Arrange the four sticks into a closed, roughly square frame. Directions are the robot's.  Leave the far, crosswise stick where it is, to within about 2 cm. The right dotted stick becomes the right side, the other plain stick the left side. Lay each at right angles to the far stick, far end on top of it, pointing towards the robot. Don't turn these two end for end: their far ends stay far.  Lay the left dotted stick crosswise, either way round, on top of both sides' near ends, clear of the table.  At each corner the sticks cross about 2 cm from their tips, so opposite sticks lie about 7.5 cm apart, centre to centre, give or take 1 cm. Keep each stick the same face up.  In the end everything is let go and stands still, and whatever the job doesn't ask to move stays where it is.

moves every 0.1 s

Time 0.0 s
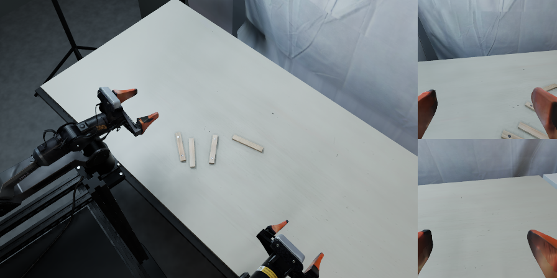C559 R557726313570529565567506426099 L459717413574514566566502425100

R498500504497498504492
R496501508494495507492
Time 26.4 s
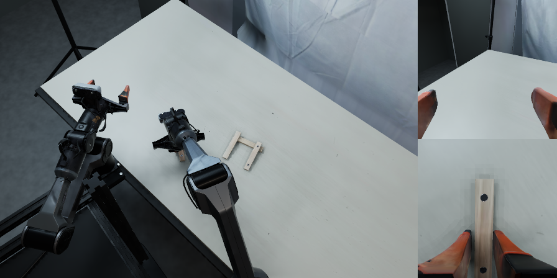C559 R476768400498597524597496523018 L428717433515514598599501485100

R503506499499501500490
R503506499499501501490
R504495499
R505484500499500500490
R523472500498491500490
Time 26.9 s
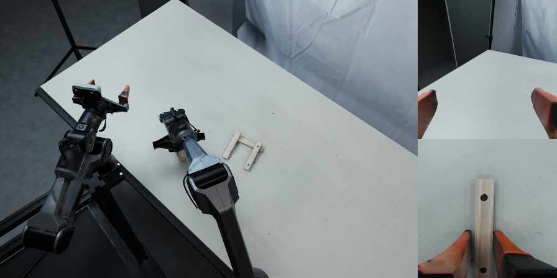C559 R477767400498597523597496524018 L428717433515514598599501485100

R541461500498482499490
R556460499500473500490
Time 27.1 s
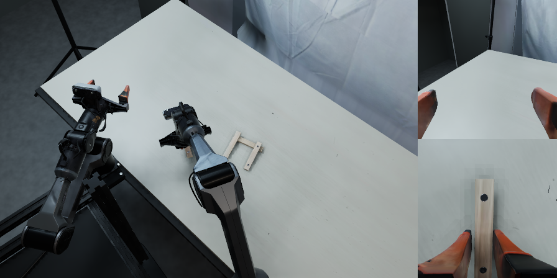C559 R484761400496597522594496534018 L428717433515514598599501485100

R563467495500469500490
R563477489501467500490
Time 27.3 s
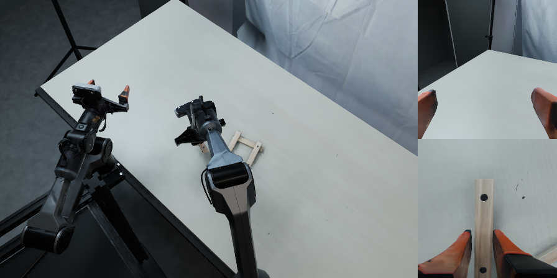C559 R495756400493597522587495550018 L428717433515514598599501485100

R561482485502466500490
R557487482504466500490
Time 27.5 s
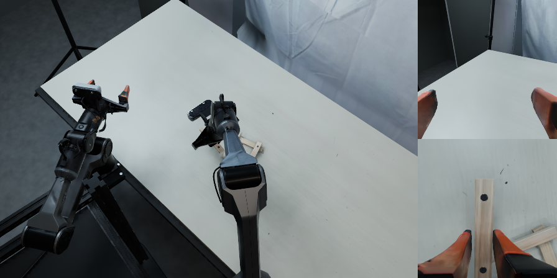C559 R506754398489597520576495565018 L428717433515514598599501485100

R555489481506466500490
R550495481507469501490
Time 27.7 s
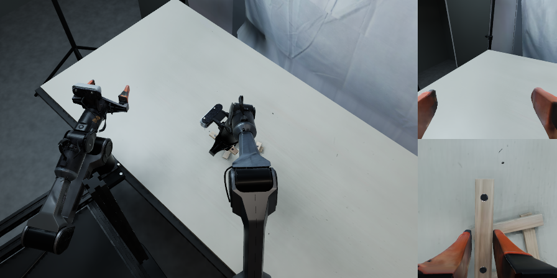C559 R516753394484597519562494578018 L428717433515514598599501485100

R546500481508472501490
R529509486504482502490
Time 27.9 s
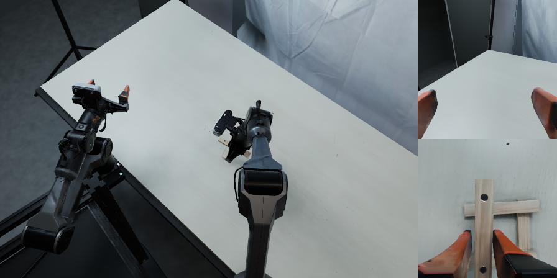C559 R524754391481596520550492586018 L428717433515514598599501485100

R513515491500490502490
R502510496499497502490
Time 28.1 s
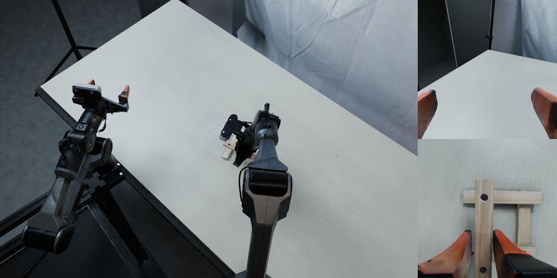C559 R527756390479596519546492589018 L428717433515514598599501485100

R498507498
R497503499
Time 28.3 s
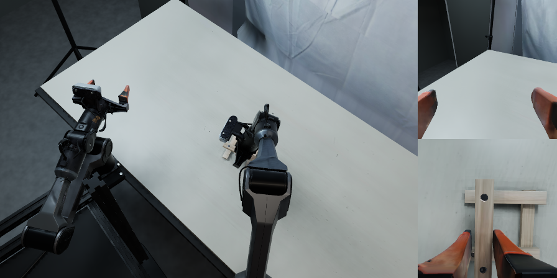C559 R527757390479596518545493589018 L428717433515514598599501485100

R497501499
R497500499
R497500499
R497500499
R497500499
R497500499
R497500499
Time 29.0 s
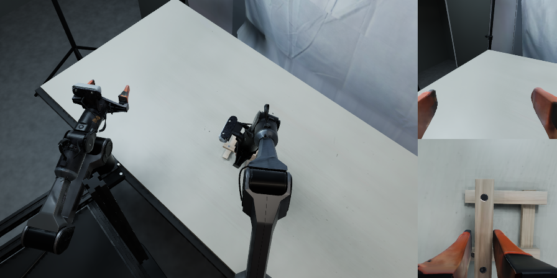C559 R527757390479596518545493589018 L428717433515514598599501485100

R497500499
R497500500
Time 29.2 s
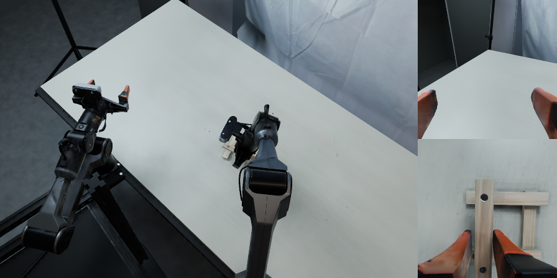C559 R526757390478596518545494589018 L428717433515514598599501485100

hold
hold
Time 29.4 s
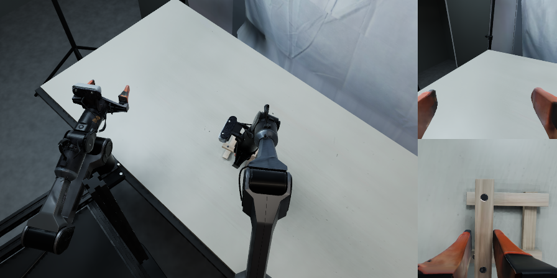C559 R526757390478596518545494589018 L428717433515514598599501485100

hold
R501508499498500500490
R502515498496501501490
